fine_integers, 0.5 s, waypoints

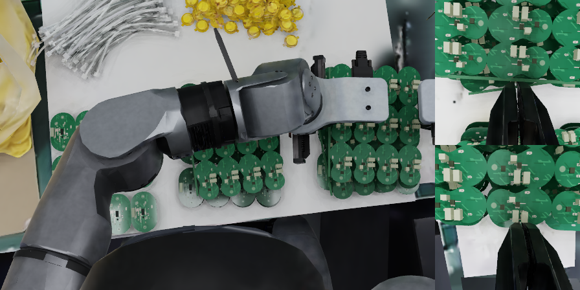R 213 -275 46, 2 41 -91, 100 -8 -1, 0. L 223 -148 49, -3 -41 -91, -100 5 1, 0. Camera 100 -2 726, 15 -1 -99, -6 -100 0
21271,-27489,4641,-20671,-19075,-4297,0,22336,-14809,4925,19322,-20356,4039,0

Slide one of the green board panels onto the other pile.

21486,-24081,4697,-20278,-19387,-4350,0,22015,-12036,4992,19421,-20154,4070,0
